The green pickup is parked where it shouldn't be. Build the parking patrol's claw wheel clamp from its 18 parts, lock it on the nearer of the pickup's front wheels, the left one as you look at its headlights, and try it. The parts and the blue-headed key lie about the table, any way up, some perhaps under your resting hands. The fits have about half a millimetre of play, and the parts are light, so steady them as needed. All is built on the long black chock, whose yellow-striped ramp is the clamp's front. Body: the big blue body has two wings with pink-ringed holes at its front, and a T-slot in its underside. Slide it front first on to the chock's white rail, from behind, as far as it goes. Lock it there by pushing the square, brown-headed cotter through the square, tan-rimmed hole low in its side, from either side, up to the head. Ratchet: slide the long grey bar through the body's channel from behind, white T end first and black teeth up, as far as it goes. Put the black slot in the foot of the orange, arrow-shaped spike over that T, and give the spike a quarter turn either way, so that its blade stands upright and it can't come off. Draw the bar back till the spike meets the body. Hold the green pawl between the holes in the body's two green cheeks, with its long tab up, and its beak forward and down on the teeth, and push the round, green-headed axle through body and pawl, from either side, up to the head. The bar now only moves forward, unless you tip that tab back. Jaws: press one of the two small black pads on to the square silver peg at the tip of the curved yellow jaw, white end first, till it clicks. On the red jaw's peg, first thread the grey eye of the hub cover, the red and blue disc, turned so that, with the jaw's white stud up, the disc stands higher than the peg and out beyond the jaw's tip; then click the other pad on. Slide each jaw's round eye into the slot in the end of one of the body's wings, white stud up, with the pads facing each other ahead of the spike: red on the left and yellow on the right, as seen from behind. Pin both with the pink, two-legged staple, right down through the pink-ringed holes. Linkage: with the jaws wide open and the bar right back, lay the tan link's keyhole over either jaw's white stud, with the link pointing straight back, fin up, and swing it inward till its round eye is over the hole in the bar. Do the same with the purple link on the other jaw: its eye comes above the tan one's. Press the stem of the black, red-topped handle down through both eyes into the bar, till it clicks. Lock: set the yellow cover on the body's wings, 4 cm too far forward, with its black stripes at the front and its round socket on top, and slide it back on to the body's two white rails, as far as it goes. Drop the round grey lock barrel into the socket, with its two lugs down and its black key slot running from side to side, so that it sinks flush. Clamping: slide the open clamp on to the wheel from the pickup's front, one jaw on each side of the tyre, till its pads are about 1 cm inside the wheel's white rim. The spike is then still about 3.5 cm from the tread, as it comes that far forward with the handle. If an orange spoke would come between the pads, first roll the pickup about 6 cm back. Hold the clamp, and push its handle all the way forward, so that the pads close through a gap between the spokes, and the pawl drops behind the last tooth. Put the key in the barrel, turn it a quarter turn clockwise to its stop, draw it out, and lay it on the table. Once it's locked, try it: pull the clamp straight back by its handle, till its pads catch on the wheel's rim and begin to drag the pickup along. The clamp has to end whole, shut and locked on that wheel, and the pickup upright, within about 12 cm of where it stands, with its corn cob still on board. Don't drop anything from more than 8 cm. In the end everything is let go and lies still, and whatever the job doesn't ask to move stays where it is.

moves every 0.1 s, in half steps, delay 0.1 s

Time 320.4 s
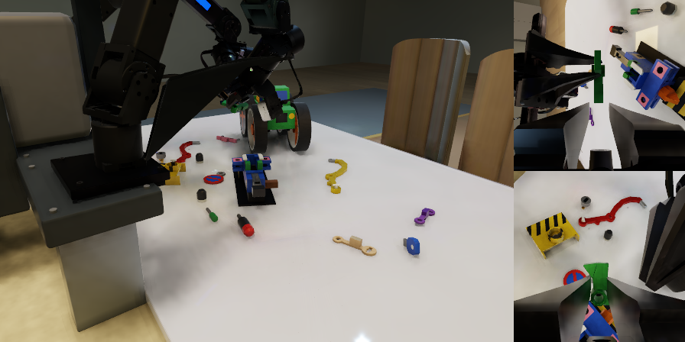C522 R483549474451571551557482580014 L490547482531549419469586541021

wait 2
L505506491497498503500
L508512483
L509514482497496503500
L509512486
L508510491
L508506491
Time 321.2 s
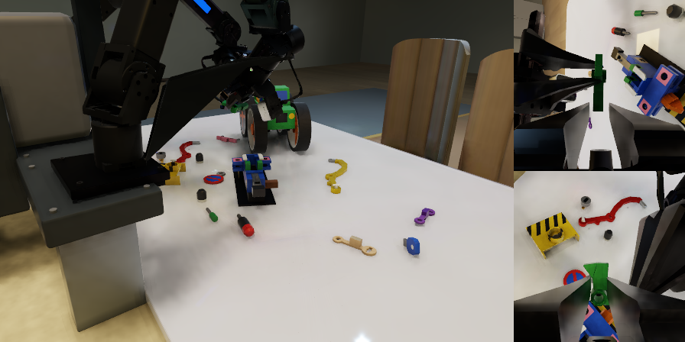C522 R483549474451571551557482580014 L491550478531549418466586538021

L507508488
L507508488
L505506494
L503502500
L503500503
